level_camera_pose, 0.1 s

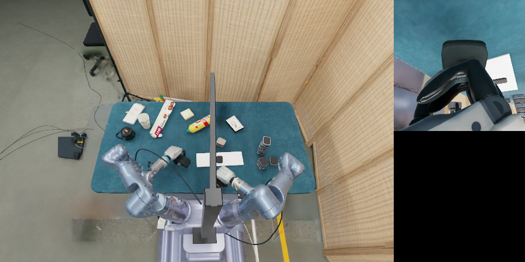R 124 1181 377, -28 91 -29, -72 0 69, 57, tips -25 92 116, -40 139 132, -35 80 77, -48 80 63, -63 77 56. L -105 1186 517, 52 81 -28, 46 0 89, 46, tips 13 96 110, 33 138 133, 34 76 83, 44 79 65, 61 78 58. Camera 1266, -1 85 53, 100 1 0
R531795344472591471428500569057t500500500i500500500m500500500r500500500l500500500 L474796379552581472546500589046t500500500i500500500m500500500r500500500l500500500

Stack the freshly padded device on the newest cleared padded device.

R538794343470591472432500573039t500499501 L474796379552581472546500589029
